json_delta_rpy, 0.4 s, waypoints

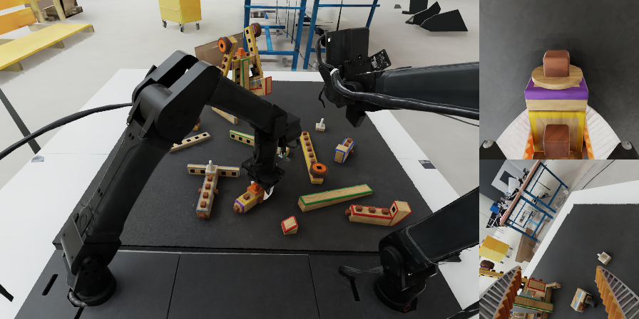R 401 -239 305, 90 -36 -25, -42 -51 -75, 63. L 284 -48 21, 1 0 -100, -73 -68 -1, 31. Camera -218 11 557, 77 0 -64, 1 -100 1

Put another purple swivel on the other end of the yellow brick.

{"right": {"rotation": {"roll": -0.1, "pitch": 0.0, "yaw": 0.0}, "grip": 0.67}, "left": {"position": {"x": -0.4, "y": 0.1, "z": -1.0}, "rotation": {"roll": 0.0, "pitch": 0.1, "yaw": 0.0}, "grip": 0.26}}
